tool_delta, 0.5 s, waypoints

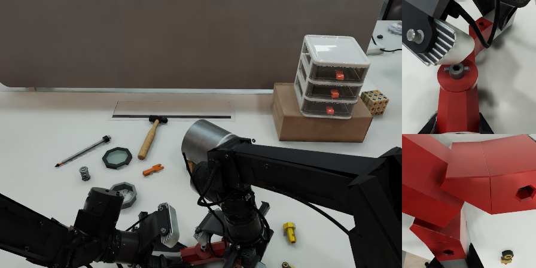R 99 581 320, 25 95 -16, 56 -1 83, 18. L -36 586 340, 85 49 16, 18 0 -98, 32. Camera 606, 0 63 77, 100 0 0

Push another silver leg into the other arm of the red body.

R506500498501501500482 L500503501498499500468
